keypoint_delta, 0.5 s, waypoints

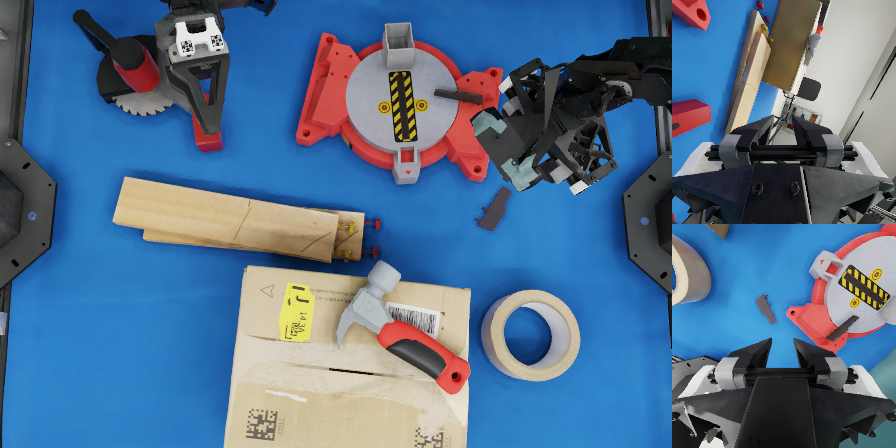R 242 698 255, -10 99 -1, -53 -4 85, 36. L -137 631 267, 25 33 -91, 30 -92 -25, 29. Camera 784, 1 97 23, 100 -1 0

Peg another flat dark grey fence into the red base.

R489542470544497511508504491 L500500500501496499499504501
